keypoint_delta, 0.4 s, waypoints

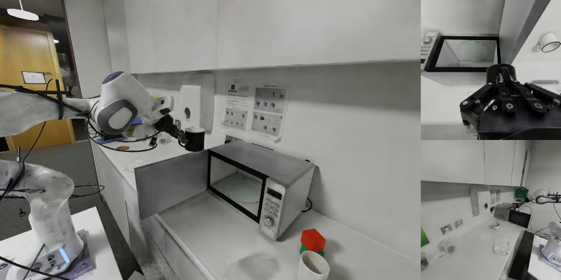R -104 226 679, 51 70 50, -69 -1 72, 12. Camera 571, 1 31 95, 100 -3 0

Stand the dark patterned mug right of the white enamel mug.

R462500553501497499521497484
